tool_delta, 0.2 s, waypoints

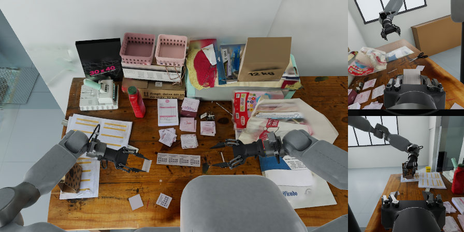R 161 1050 415, -94 34 -5, -4 4 100, 71. L -105 1126 407, 92 37 -16, -26 24 -94, 48. Camera 1297, 1 87 49, 100 -1 0

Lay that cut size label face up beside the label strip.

R498497527501507502499 L518492510505509495494
